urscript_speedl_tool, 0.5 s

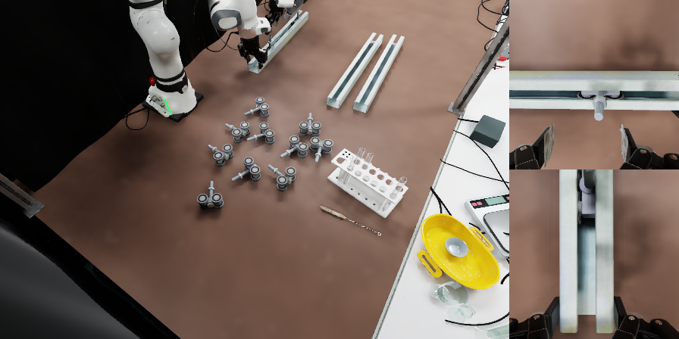R -55 842 1202, 7 99 13, 85 0 -53, 57. L 22 747 1328, -26 95 17, -53 0 -85, 69. Camera 870, -5 81 58, 100 7 0

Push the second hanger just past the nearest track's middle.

speedl(in_tool([-0.001, 0.000, 0.000, 0.00, 0.00, 0.00]), a=5) # right
rq_move(160) # right
speedl(in_tool([0.027, 0.003, 0.078, 0.00, 0.00, 0.00]), a=5) # left
rq_move(35) # left
